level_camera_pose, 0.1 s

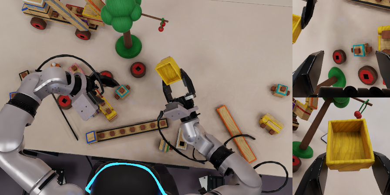R 77 783 280, -35 -20 92, 80 -58 18, 52. L -106 780 228, 67 74 3, -66 61 -43, 72. Camera 917, 0 96 27, 100 0 0
R519696320465480592580442518052 L474695307567574503434561457072

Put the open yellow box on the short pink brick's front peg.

R513698314450484585567430526012 L481692306580560509447576463073
